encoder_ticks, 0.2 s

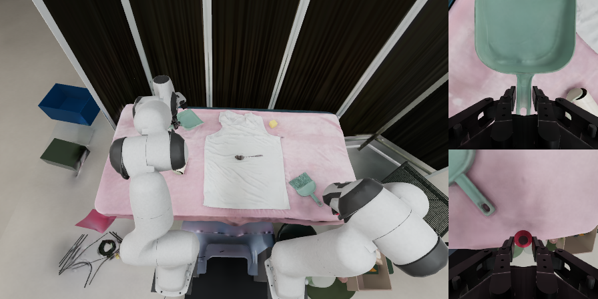R joints 4 -2 -54 -164 -11 163 -82, 237 -515 60, -2 -2 -100, -5 -100 2, 26. L joints 4 29 5 -102 -4 130 13, 649 347 133, -1 0 -100, -74 -68 1, 25. Camera -89 50 1164, 50 1 -86, 6 -100 2
2092,2022,1438,183,1924,3899,1120,26,2094,2380,2106,892,2007,3528,2199,25

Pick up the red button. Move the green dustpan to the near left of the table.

2092,2022,1438,183,1924,3899,1120,0,2120,2281,2098,750,2025,3580,2336,0
